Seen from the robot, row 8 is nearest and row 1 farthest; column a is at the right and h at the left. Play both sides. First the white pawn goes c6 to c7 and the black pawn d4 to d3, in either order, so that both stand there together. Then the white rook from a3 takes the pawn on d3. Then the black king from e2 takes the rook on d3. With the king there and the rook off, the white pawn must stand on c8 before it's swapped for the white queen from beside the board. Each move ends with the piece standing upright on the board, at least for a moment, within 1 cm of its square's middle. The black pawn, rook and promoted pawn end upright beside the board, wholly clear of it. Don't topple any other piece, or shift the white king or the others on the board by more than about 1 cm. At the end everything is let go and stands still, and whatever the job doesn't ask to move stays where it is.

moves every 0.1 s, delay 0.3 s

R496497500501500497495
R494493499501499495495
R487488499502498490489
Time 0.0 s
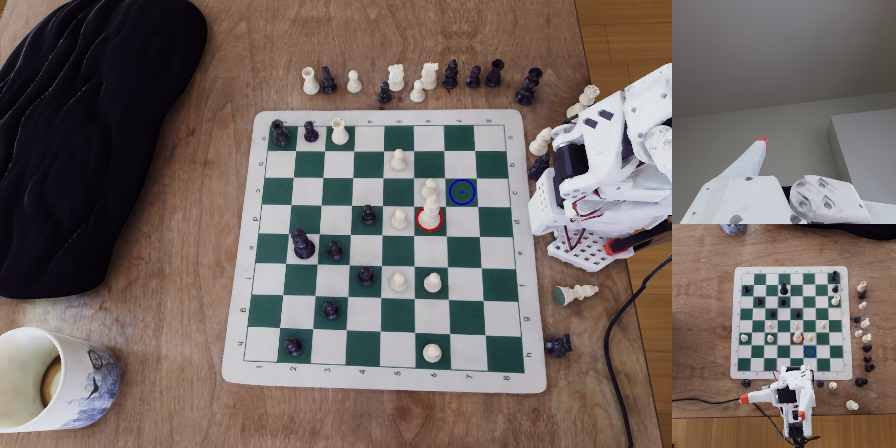C570 R568570296555417499492493599114

R482485500502497486489
R477482501501497482489
R471480501501497479489
R464481502502495475489
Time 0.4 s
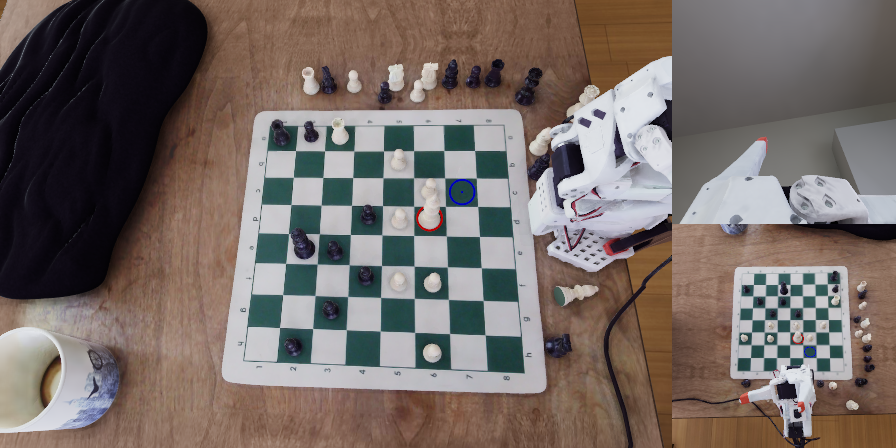C570 R562566296542409498487492599103

R458483503500495472489
R454488505498494469489
R449491508496493466489
R447499510493494465489
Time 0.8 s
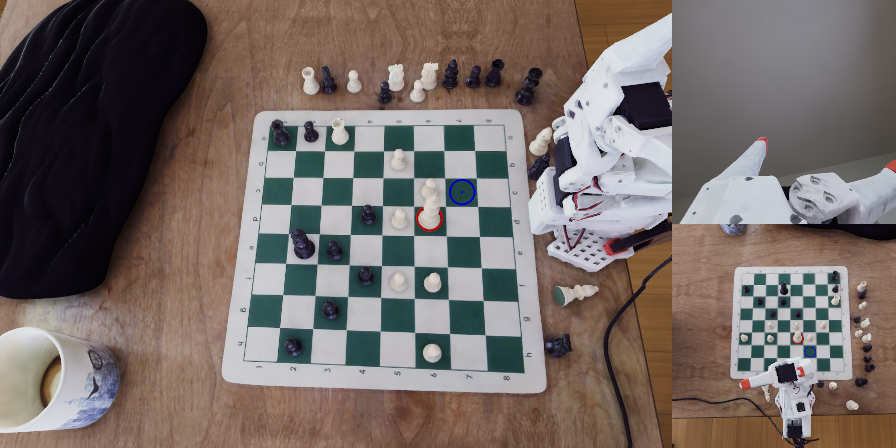C570 R545559296503400498476498597088

R446506512491494463489
R448515514487494462489
R451521516485495462489
R457530518482497461489
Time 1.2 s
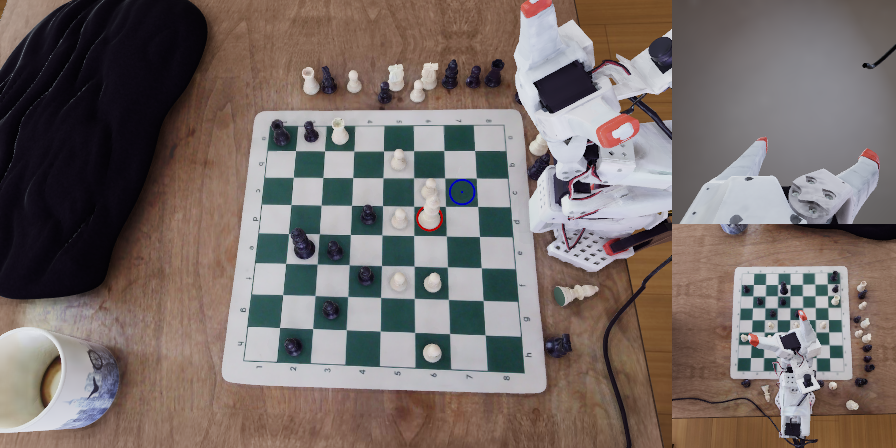C570 R521560299448415503469522593073

R463536519480499461489
R472542518479501461489
R479545518478504462489
R490546517477506464489
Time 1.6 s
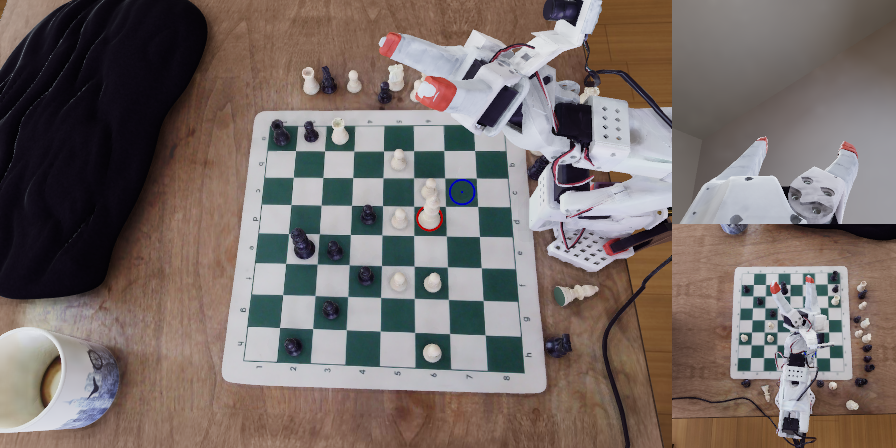C570 R500574305408464514489559580058

R498546515477509464489
R507542512478510466489
R513540510478512467489
R519535508480513469489
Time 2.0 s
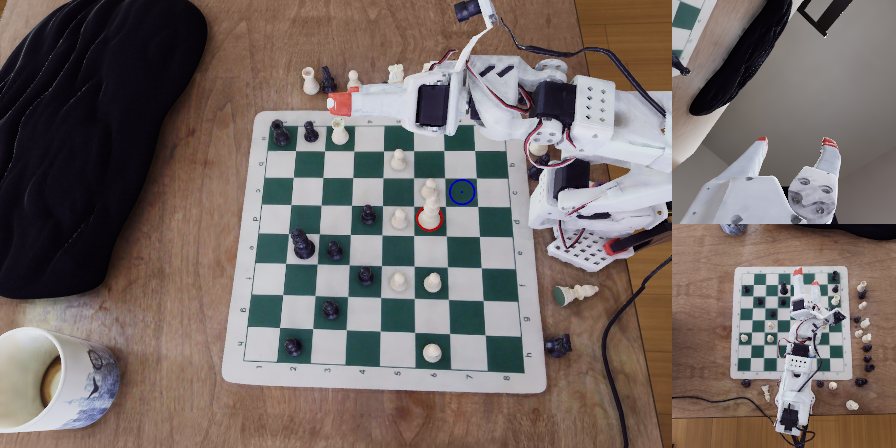C570 R494597311407529521535575556043

R522532506482514470489
R524529503483514472492
R525529501485513472500
R524527501487512473500
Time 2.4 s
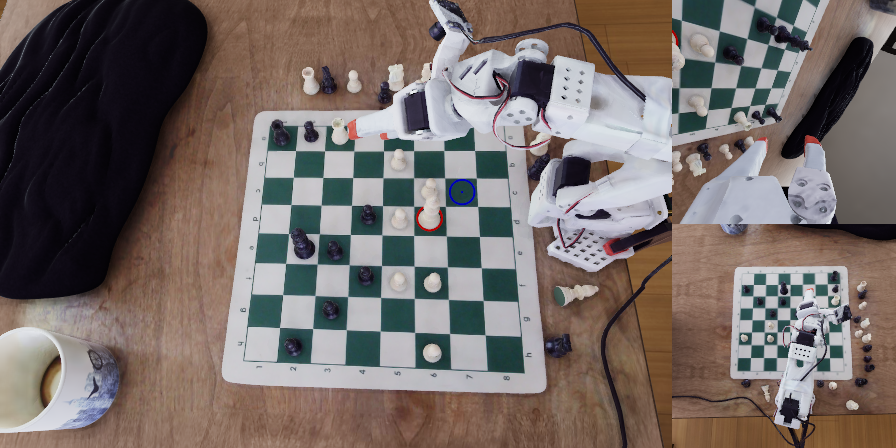C570 R502614313438576519578557526028

R523525500488512475500
R520523499491510478500
R517521499492508481500
R511517500495506487500
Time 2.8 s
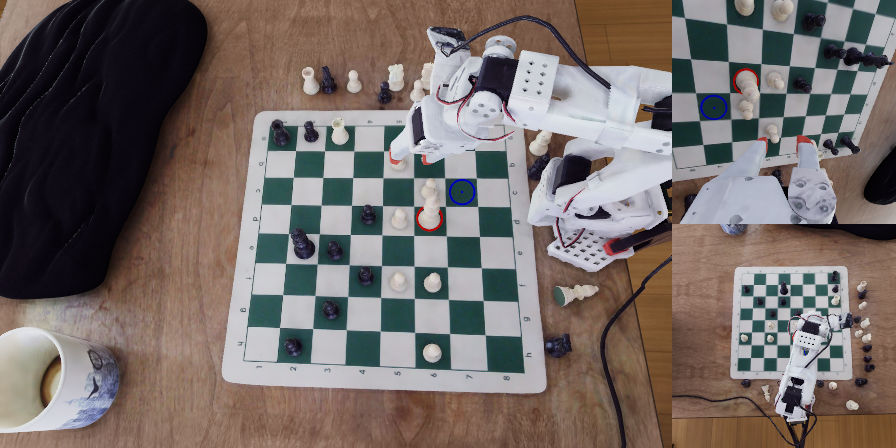C570 R513628312478597509598522503025

R505513502497504493500
R502508502499503496500
R501505502499502498500
R500501502
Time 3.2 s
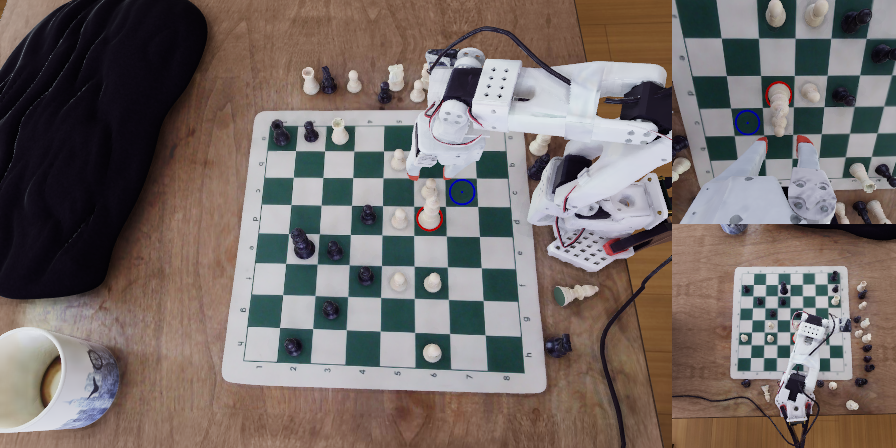C570 R517635312499600502600501496025

R500499502500501500500
R500499502
R500499502
R500499502
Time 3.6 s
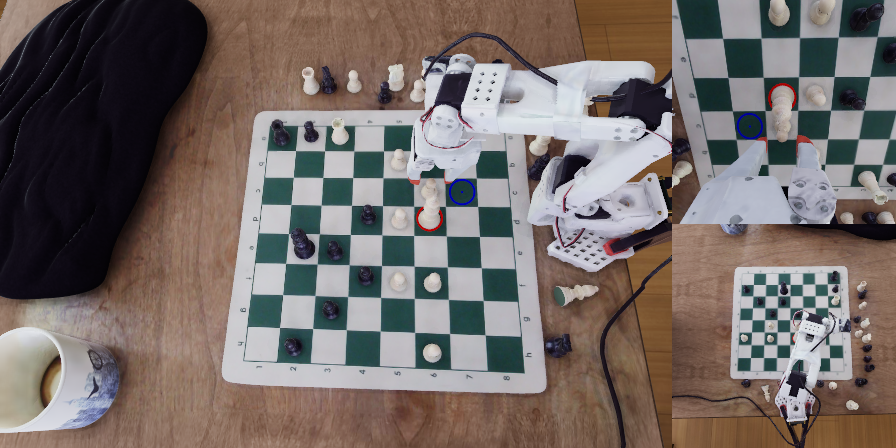C570 R517636312501600502600499496025

hold
R500499502
R500499502
R500499502
hold
hold
R499499501
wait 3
R500502501
R501506501
R500510499500499500500
R500513497
R499512497500498499500
R497509498
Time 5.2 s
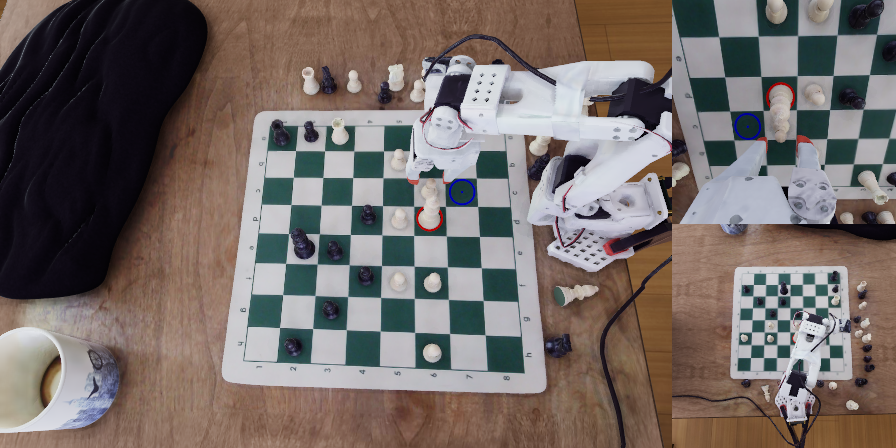C570 R517638312500600502600500495025

R495504499500498500500
R494500499501498502500
R496499499501499502500
R499500499
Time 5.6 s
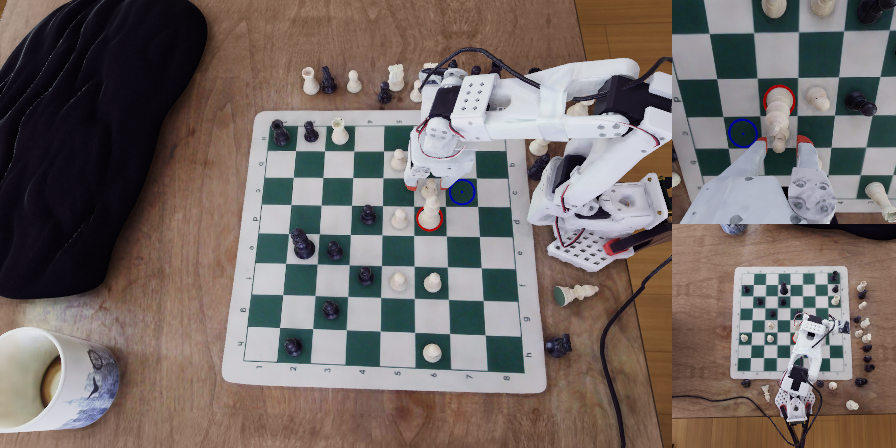C570 R517642312502600501600498495025

hold
R498499499
R498499499
R498499499
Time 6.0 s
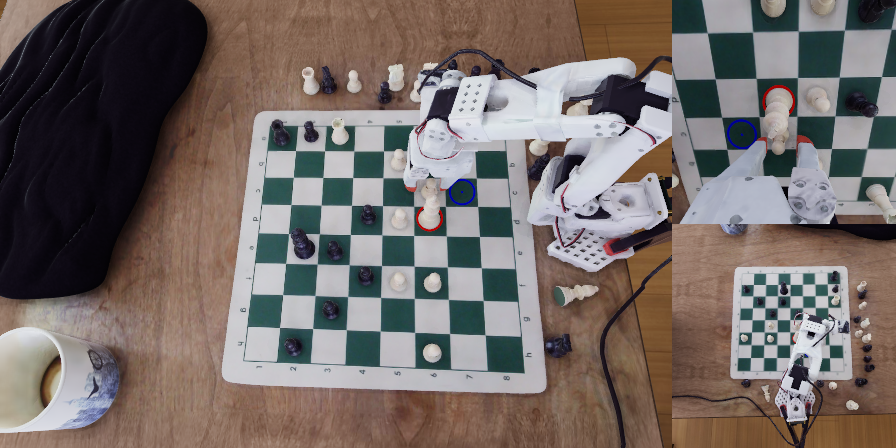C570 R517642312501600502600499495025

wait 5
R500500499500499500495
R500500499500499500495
R500500499500500500489
R499500499500500500489
R499500499500499500491
R500500499500499500494
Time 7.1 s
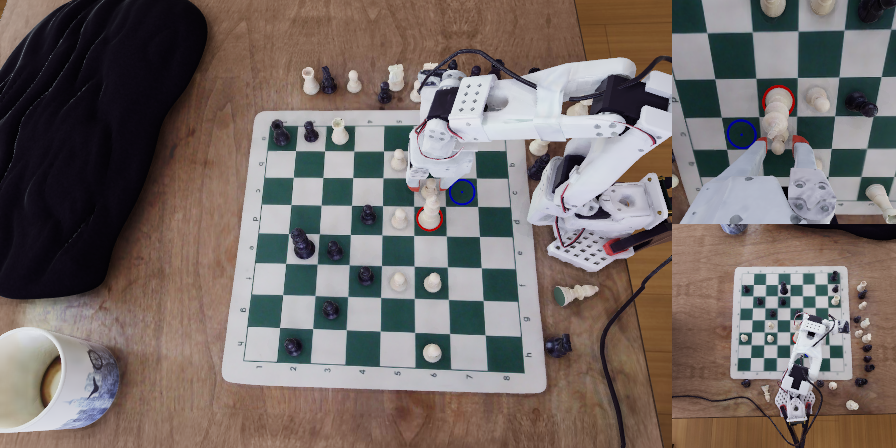C570 R517642312501600502600499495018

R500500499500499500495
R499499500500500500495
R499499499500499500495
R501496501500501500505
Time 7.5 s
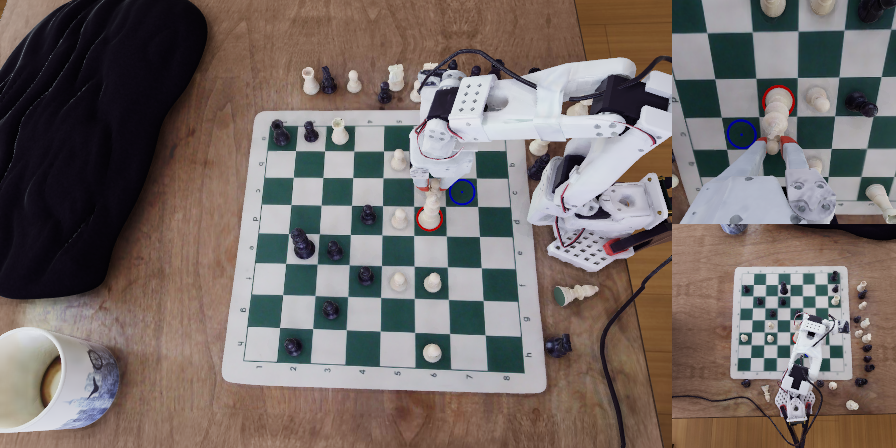C570 R517642312501600502600499495010

R502493502500502501500
R508492501500503500500
R515493499500503499500
R519496499499505499500
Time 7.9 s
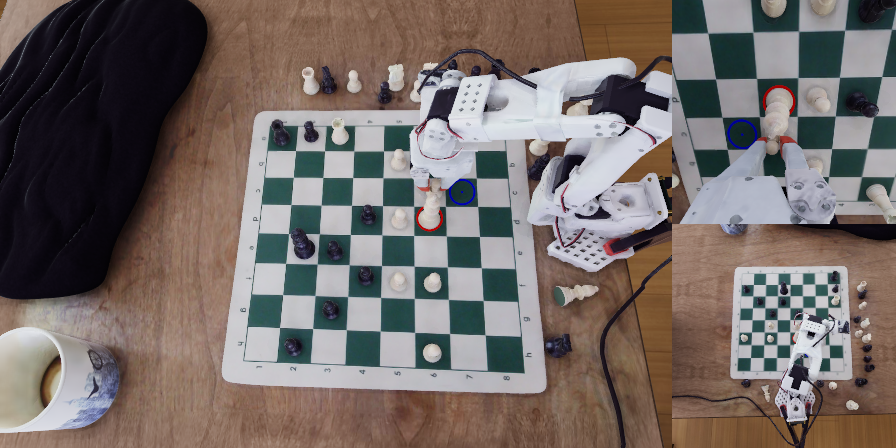C570 R517641312501600502600499495010

R523500500499507498500
R519501500499506498500
R515502500499505498500
R507501500
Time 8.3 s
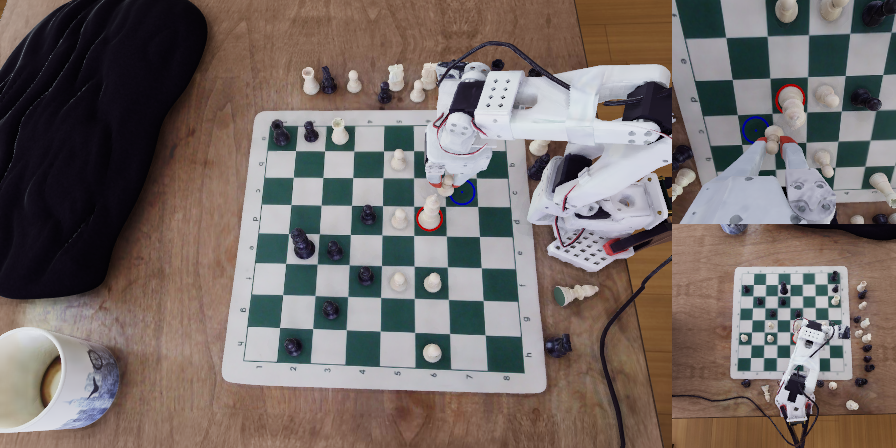C570 R522639312499600502600501491010

R502500500500500499500
hold
hold
hold
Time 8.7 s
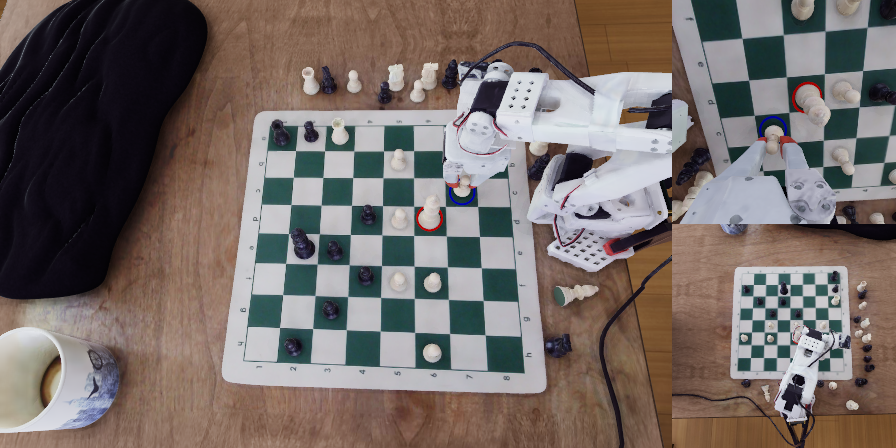C570 R525639311499600502599501489010

hold
hold
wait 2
R500504502500502500500
R500507503
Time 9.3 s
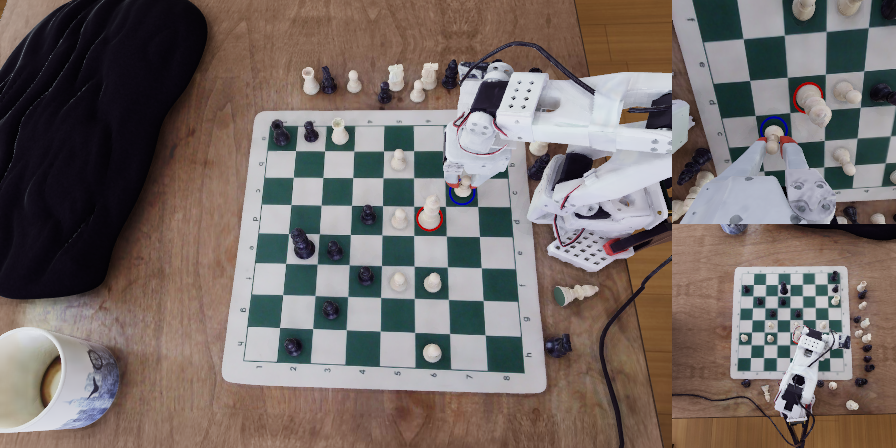C570 R525639311500600502599500489010

R500508502500502500500
R501508501
R501506500
R501504500
R500502500
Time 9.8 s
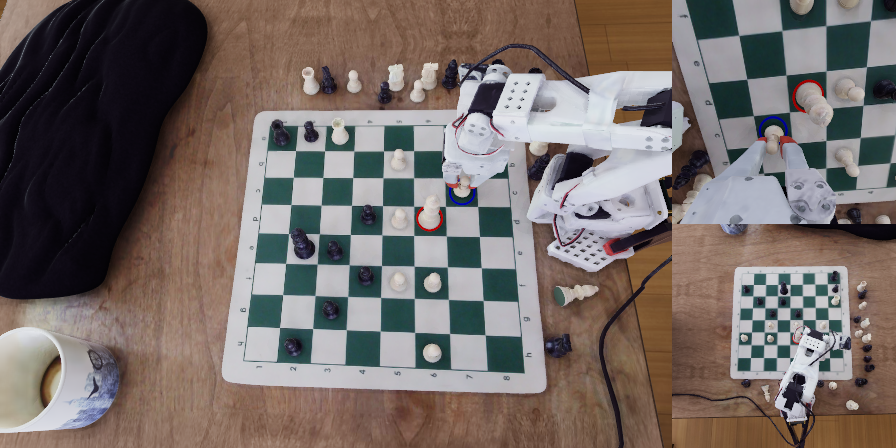C570 R525641312500600502599500487010

R499501499500499499500
R500501500
R499500500
hold
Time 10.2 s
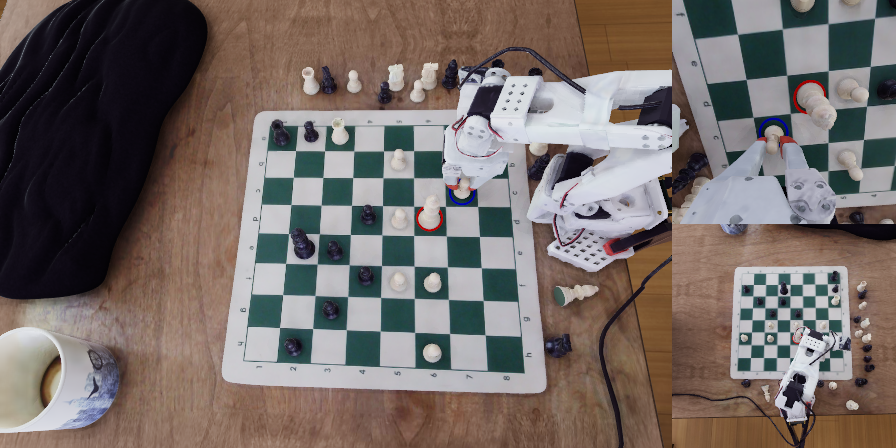C570 R526642312501600501599499486010

hold
R502500500500501500515
R505499499500502499515
R504498500500501500510
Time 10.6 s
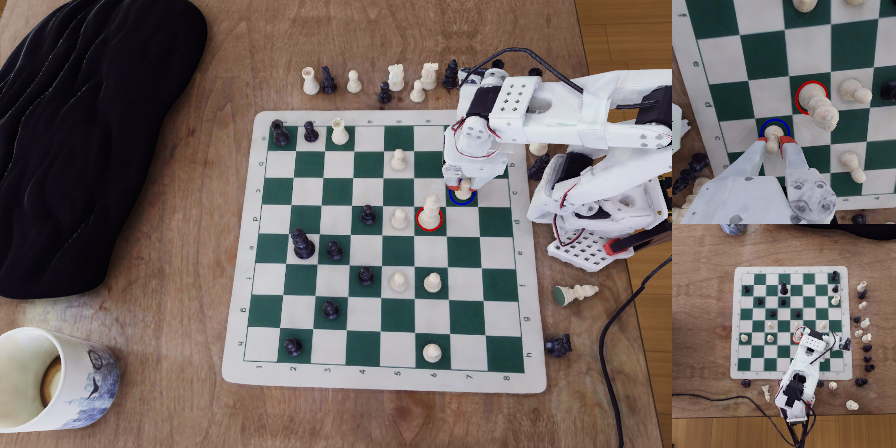C570 R526642312502600501599499486010

R504498500
R500491499500497500500
R497483498501494501500
R488485499503483505500
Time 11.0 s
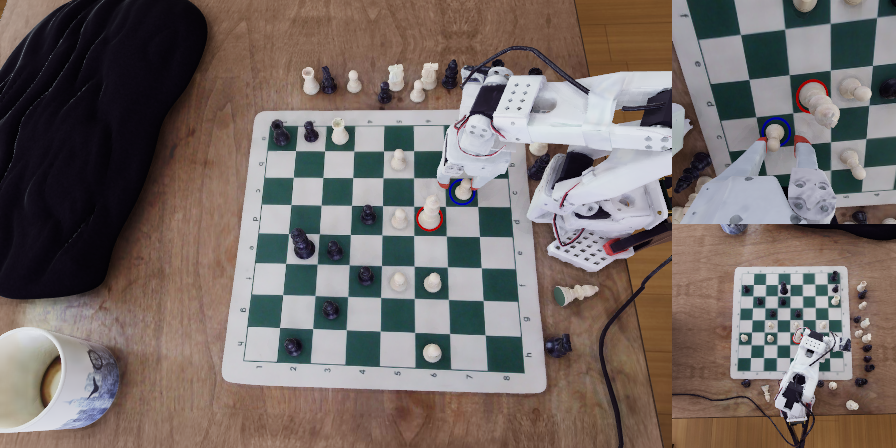C570 R526641312501600501599499485023

R480490499504473508500
R474494496506463509500
R470497492508454511500
R469499490510451511500
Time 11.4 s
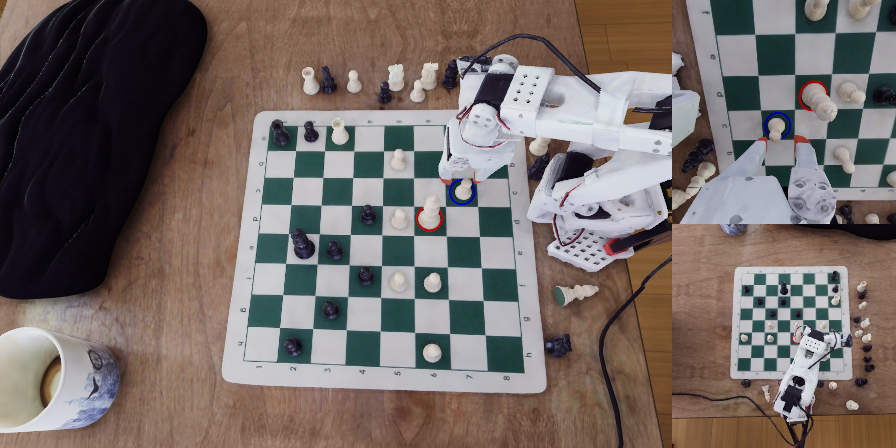C570 R525636312499600503600501504023

R469499488511450511500
R469498486513451511500
R470499484514452511500
R475499485513460510500
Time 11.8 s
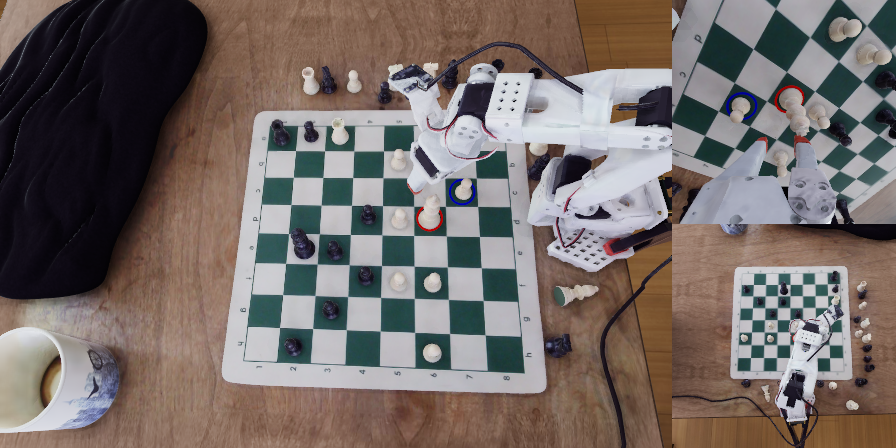C570 R512636309479598508572510569023

R480499486511468508500
R486499489507479505500
R491499493504488503500
R496499496502495502500
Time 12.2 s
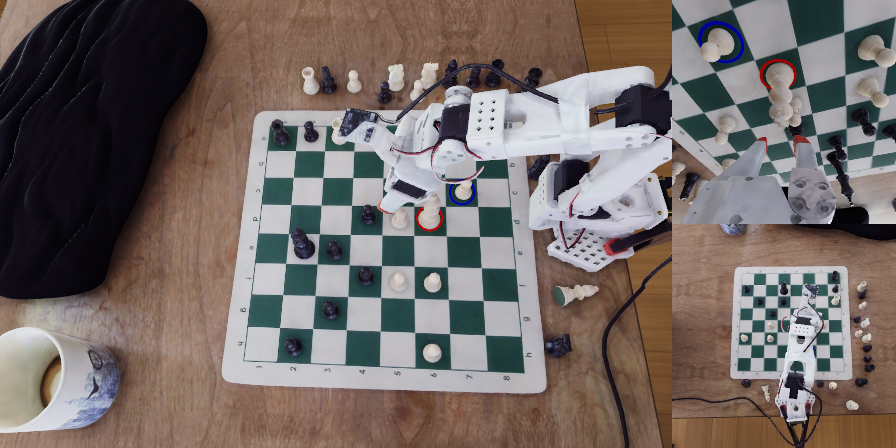C570 R503636305462592507521501598023

R498498496500499502500
R498498496
R498499496
R498499496
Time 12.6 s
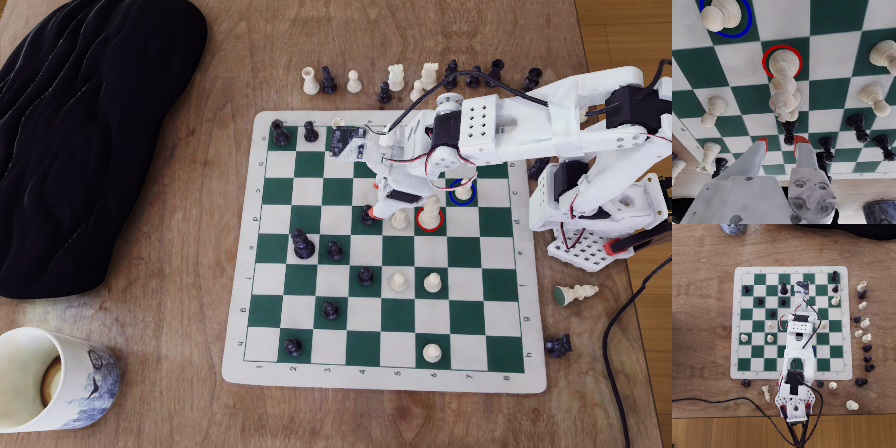C570 R501636304461592507513498599023

R499499496
R498499496
R498499496
R498499496
R498499496
R498499496
R498499496
R498499496
R498499496
R498499496
R498503495500497500500
R498507495500497499500
R496510493
R492511491499497502500
R491508491500496503500
R490504490500495503500
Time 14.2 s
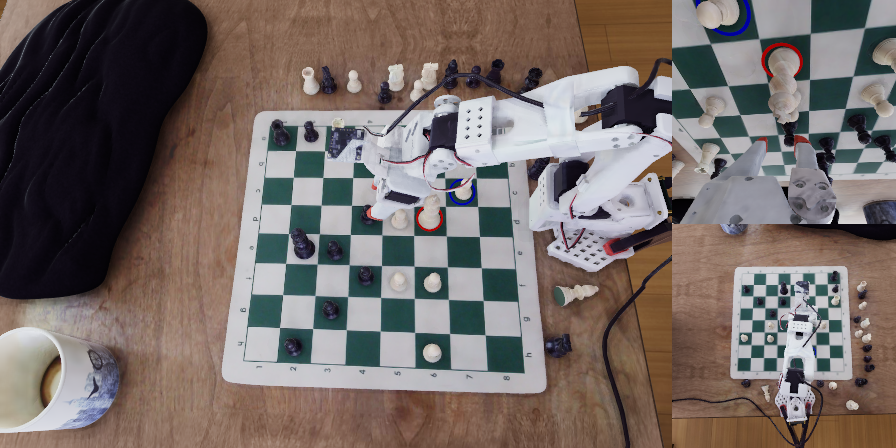C570 R500638304460592507513498599023

R494502490500496502500
R497500491500496502500
R497498494500497502500
R498499497
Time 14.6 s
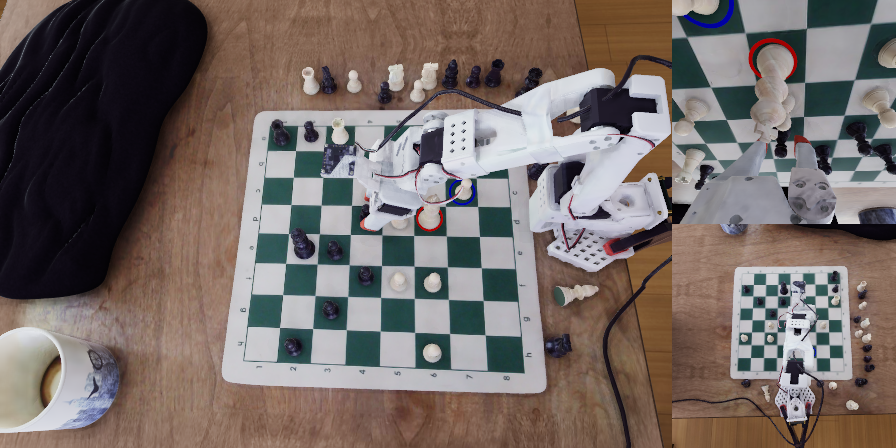C570 R498642302459591505509499600023

R499499497
R498499496
R499499496
R499499497
R498499497
R498499496
R499499496
R498499496
R499499496
R498499496
R498499496
R499499497
R498499497
R499499496
R498499496
R498499496500499501495
R499499496500499501495
R498499496500498501489
R499500496500498500490
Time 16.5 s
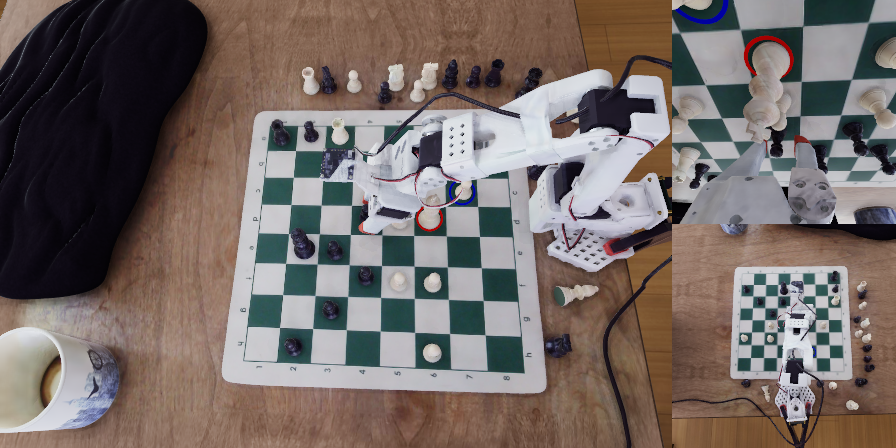C570 R498642301459591505509499600022

R498499496500499501492
R498498496500499501494
R498499496500498501495
R498499496500498501495
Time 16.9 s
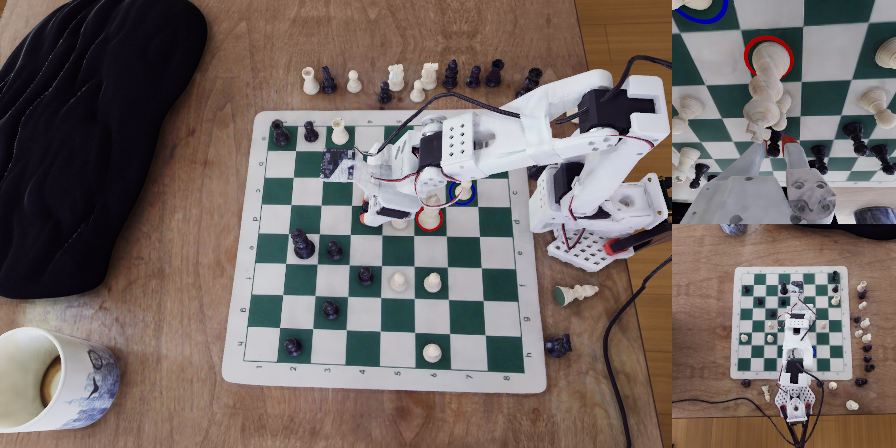C570 R498642301459591505509499600011

R498498496500499501495
R498496497500499501505
R498493497
R492492495500498500500
R485492494500497500500
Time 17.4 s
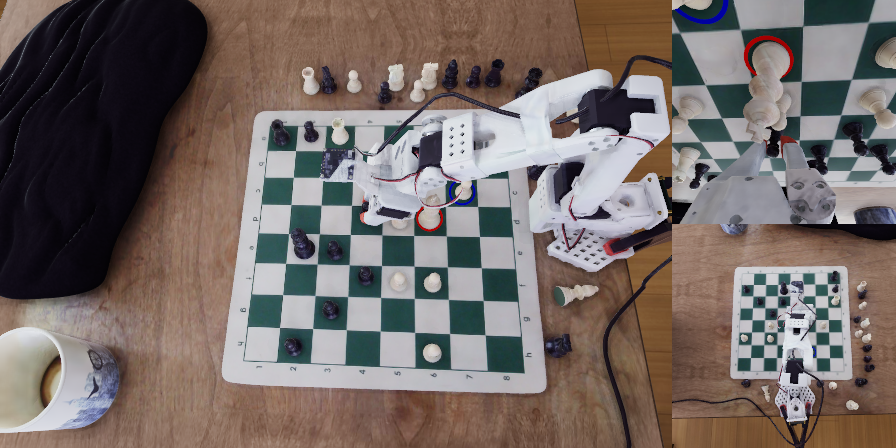C570 R498641301459591505509499600010

R481496493500497500500
R478498492
R482499492500497501500
R487499492500497501500
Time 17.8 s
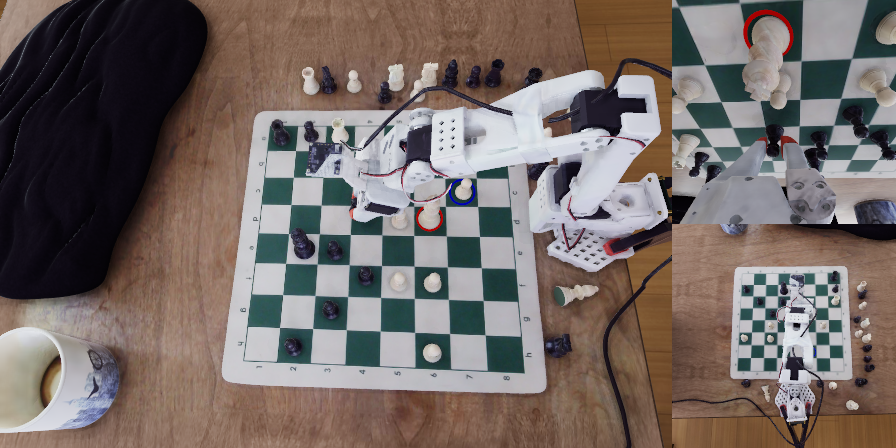C570 R493639301459591505508498600010

R494499494
R497497497
R499498496
R499499496
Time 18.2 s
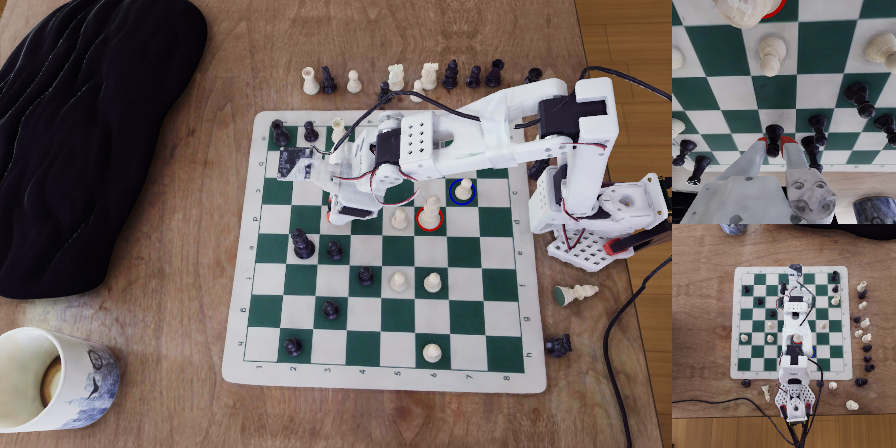C570 R488639301459591504507499600010

R499499496
R499499496
R499499495
R499499496
R499499496
R499499495
R499499496
R499499496
R499499495
R499499495
R499499496
R500503495
R500507493
R500508494
R501508494
R500505494
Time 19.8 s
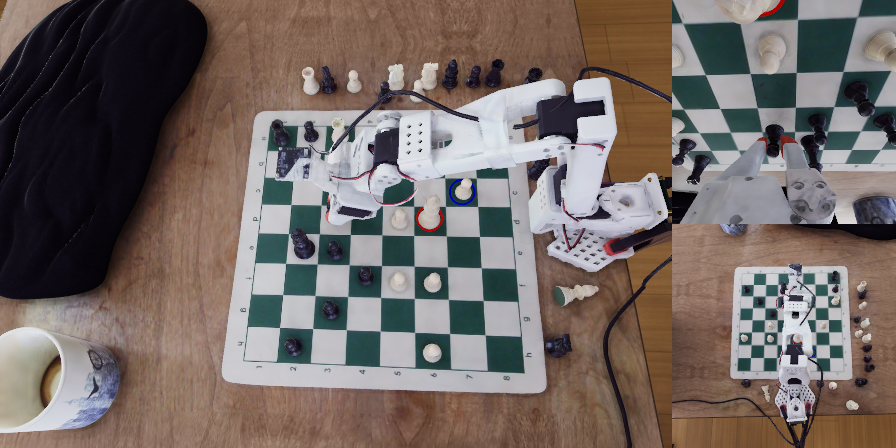C570 R487639301457590504507499600010

R500504495
R500502495
R500501495
R500501495
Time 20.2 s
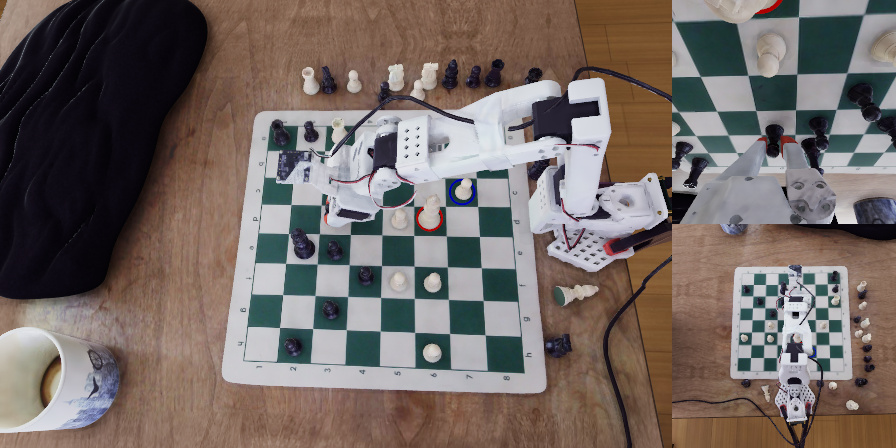C570 R487641301457590504507499600010

R501501495
R500501495
R500501495
R501501495
R500501495
R500501495
R501501495
R500501495
R500501495
R501501495
R500501495
R500501495
R501501500500500500514
R501501506500503500509
R501501505500502500505
hold
